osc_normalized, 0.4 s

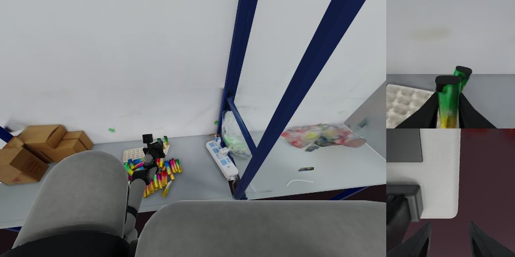R 67 -198 -167, -1 0 -100, 1 -100 0, 38. L 567 247 84, 95 -15 -28, -9 -97 23, 19. Base. Camera 64 62 717, 70 1 -72, 0 -100 0

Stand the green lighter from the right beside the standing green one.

[0.000, 0.000, 0.000, 0.000, 0.000, 0.000, 0.16, 0.119, -0.068, -0.061, -0.013, -0.175, -0.058, 0.68, 0.000, 0.000, 0.000]
